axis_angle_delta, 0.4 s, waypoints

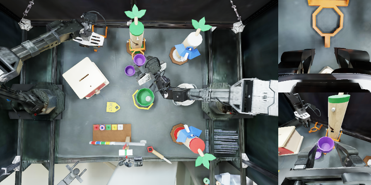R 199 -29 127, 77 55 -34, 56 -82 -6, 56. L 287 216 55, 4 1 -100, -20 -98 -1, 36. Camera 2 -3 852, 6 -3 -100, 0 -100 3

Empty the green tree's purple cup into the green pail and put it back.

right position: 2.9 0.3 -1.3; rotation: -0.65 -0.62 0.43 3.8; gripper: 4.3
left position: 0.0 0.0 0.0; rotation: -0.73 0.28 0.62 0.1; gripper: 3.6
